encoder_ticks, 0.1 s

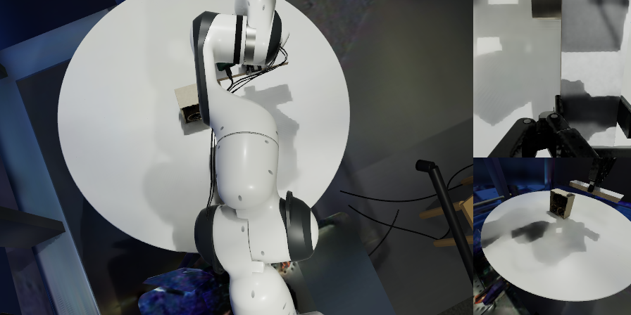R joints -1 36 -25 -73 18 105 72, 689 -216 183, 2 3 -100, 99 -11 2, 53. Camera 203 19 1212, 23 -10 -97, -38 -92 0
2035,2463,1769,1220,2250,3240,2862,53

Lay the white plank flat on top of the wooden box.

2088,2418,1759,1180,2216,3232,2912,12
